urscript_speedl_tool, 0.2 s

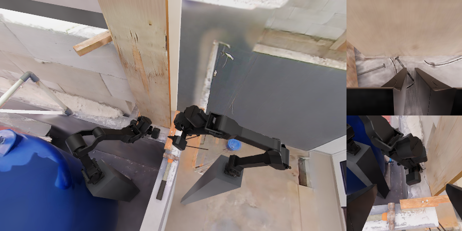R 7 689 320, -70 65 28, 36 -1 93, 86. L -149 961 460, 24 74 63, 93 0 -36, 9. Camera 975, 1 87 49, 100 -1 0

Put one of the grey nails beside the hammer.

speedl(in_tool([0.000, 0.000, 0.000, 0.00, 0.00, 0.00]), a=5) # right
rq_move(0) # right
speedl(in_tool([0.000, -0.003, 0.000, 0.00, 0.01, 0.02]), a=5) # left
rq_move(255) # left
